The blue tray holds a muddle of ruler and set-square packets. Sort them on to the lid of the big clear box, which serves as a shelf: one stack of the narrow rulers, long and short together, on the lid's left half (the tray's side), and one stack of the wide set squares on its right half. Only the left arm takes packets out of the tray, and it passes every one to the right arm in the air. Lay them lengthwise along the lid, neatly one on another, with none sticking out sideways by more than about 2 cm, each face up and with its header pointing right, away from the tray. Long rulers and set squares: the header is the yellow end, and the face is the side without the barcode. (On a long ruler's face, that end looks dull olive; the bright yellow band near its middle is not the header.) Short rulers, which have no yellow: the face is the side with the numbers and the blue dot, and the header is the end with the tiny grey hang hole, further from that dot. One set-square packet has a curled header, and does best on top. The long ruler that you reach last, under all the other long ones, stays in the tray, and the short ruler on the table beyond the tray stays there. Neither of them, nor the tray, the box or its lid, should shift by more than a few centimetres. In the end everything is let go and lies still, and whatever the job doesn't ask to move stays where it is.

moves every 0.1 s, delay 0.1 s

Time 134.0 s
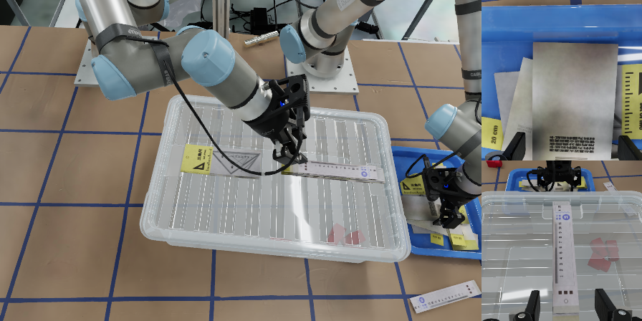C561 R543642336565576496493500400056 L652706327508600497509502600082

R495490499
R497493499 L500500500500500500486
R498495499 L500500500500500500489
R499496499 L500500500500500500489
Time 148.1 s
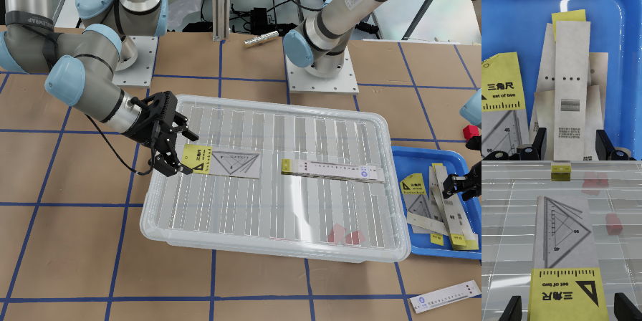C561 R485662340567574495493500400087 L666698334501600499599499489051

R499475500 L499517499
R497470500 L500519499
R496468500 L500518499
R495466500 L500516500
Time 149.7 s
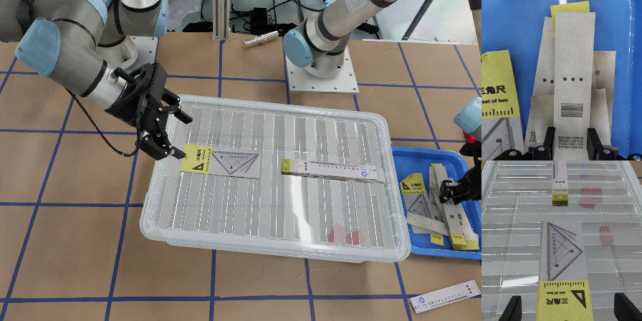C561 R483645340567574495493500400087 L666704334501600500599499489034

L500498500
L500498500
hold
hold
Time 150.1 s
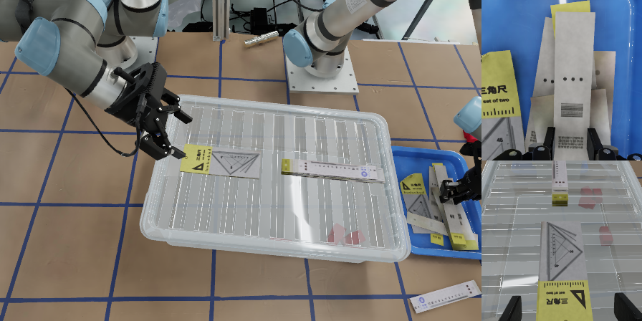C561 R483645340567574495493500400087 L666704334501600500599499489034

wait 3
R500496500 L500497500
R500492500 L500494500
R501472500500500500472 L500478500
R503454500500500500472 L500463500
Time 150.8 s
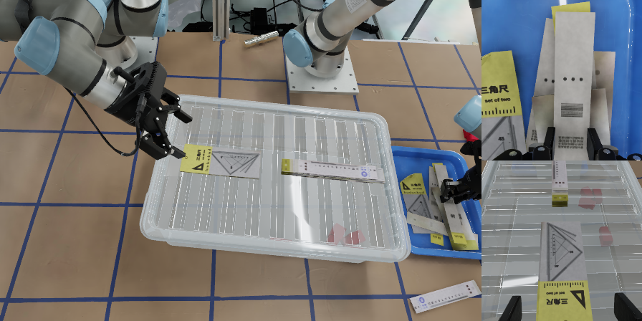C561 R482642340567574495493500400087 L665702334501600500599499489034

R509433501503503499472 L500439500500501501490
R516418502506506499490 L500419500500502502490
R529408504515515496481 L489404501499512510490
R540403505523523494495 L478394503498521518490
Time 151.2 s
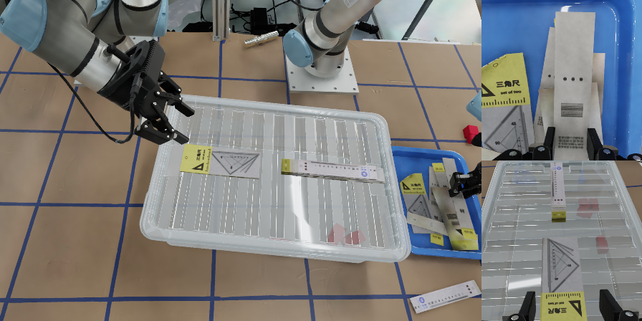C561 R486624340568573495487505401059 L665684334498600500599502486034

R553400507535534491500 L453388507494535530490
R563399508545543489500 L431384511489547539490
R570407508554549488500 L411382514482554546490
R574417508561553487500 L397380517475557550490
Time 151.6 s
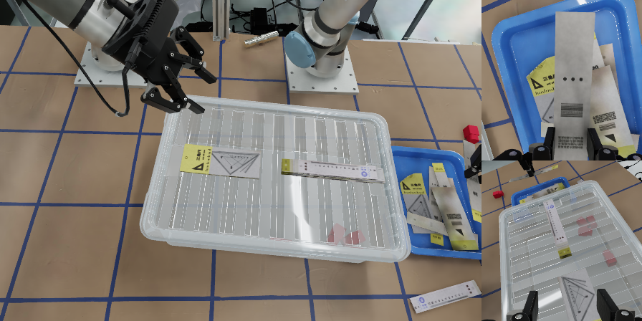C561 R497603341571570495463532413059 L653661336474596499587524458034

R578438508566555487500 L389379517466556552490
R581455508571557486500 L386379518460554553490
R585470508576559486500 L384390518454548553490
R589481508582560486500 L384400518449543553490
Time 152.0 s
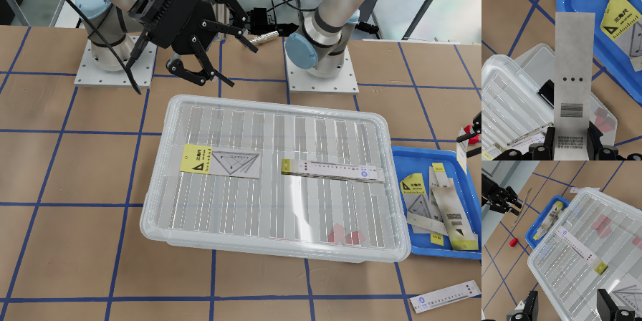C561 R514590343577564497441570460059 L623631341430572498537534414034

R594488509587562486500 L385422517452534547490
R598493509593563485500 L385441517455527542490
R603495510599564485500 L398461514466518531490
R607497511604564485500 L414477513478510520490
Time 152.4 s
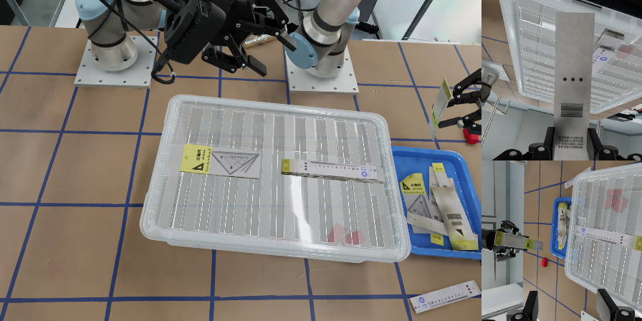C561 R528588343581558499443580515059 L597615345409542498506508400034

R608498511608563485500 L441489509488505511490
R610499512611563485500 L462495506494502505490
R604499512607558486500 L479498504497501502490
R598500512603554487500 L489499502
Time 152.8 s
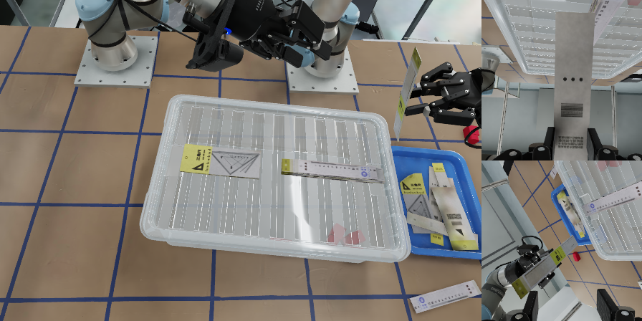C561 R540587344585553500458568560059 L586613347407536498503500400034

R586500511591546488500 L494500501
R574500511579539490500 L497500500
R561501510565531492500
R547501508550523494500
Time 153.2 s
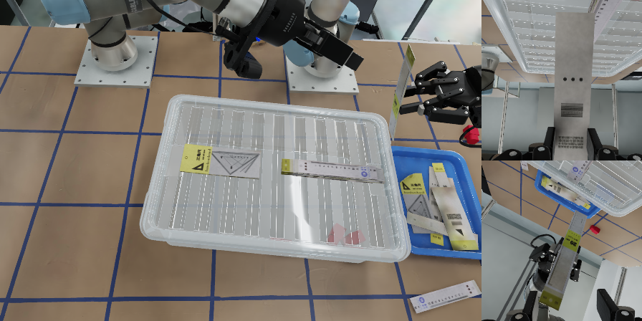C561 R554587345589546501483530594059 L584613347407535497503500400034

R533502507536516496500
R520502504522509497500
R511502502511505499500
R506501501505502499500
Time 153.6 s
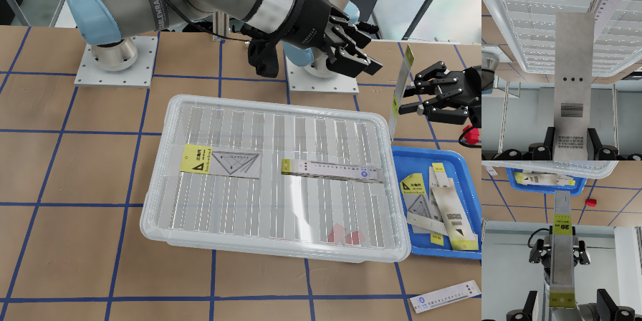C561 R561587347590543502497502600059 L584613347407535498502500400034

R504501501
R502501500
R501501500
R501501500
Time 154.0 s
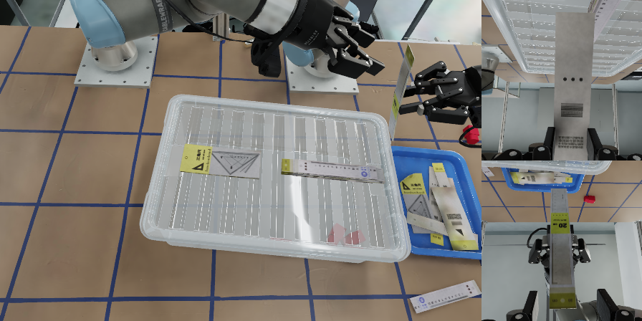C561 R562587347591542502497500600059 L584613347407536498502500400034

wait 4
R502503500
R504505499
R512512499
R520518498
R528521498
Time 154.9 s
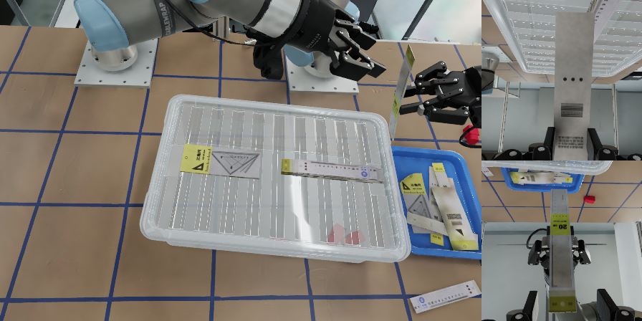C561 R565589347591542502497501600059 L584613347407536498502500400034

R534522499
R537521499
R538520500
R532516500
